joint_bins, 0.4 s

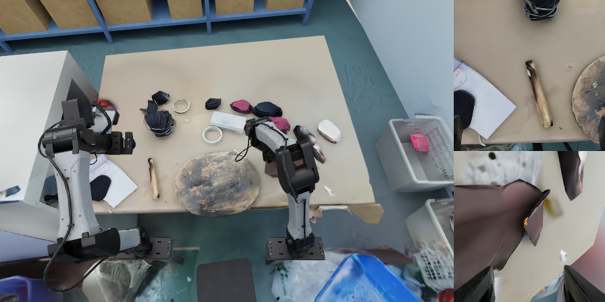R joints 20 120 88 -75 40 24, 347 -269 84, 0 -68 -73, 4 -73 68, 51. L joints 12 78 98 -83 6 11, 280 321 315, 47 -1 -88, -1 -100 0, 98. Camera -107 -44 977, 48 2 -88, 0 -100 -2

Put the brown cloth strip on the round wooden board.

128 125 125 131 128 126 129 128 128 128 128 128 128 255
